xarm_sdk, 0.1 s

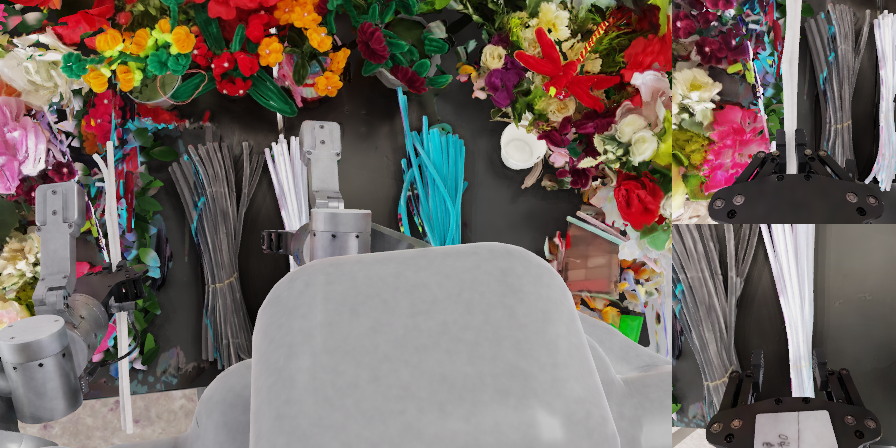R 274 69 86, 26 18 -95, -7 -98 -21, 43. L 238 267 179, 48 -10 -87, 1 -99 12, 8. Camera 34 44 1329, 20 -2 -98, -10 -100 0
right.set_servo_cartesian([273.9, 69.4, 86.2, -167.8, -14.0, -7.1])
right.set_gripper_position(520)
left.set_servo_cartesian([238.3, 267.1, 179.0, 172.4, -28.4, 4.2])
left.set_gripper_position(91)

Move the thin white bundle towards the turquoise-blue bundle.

right.set_servo_cartesian([272.5, 69.0, 73.8, -171.6, -13.7, -6.2])
right.set_gripper_position(510)
left.set_servo_cartesian([238.2, 267.2, 178.9, 172.3, -28.4, 4.2])
left.set_gripper_position(0)
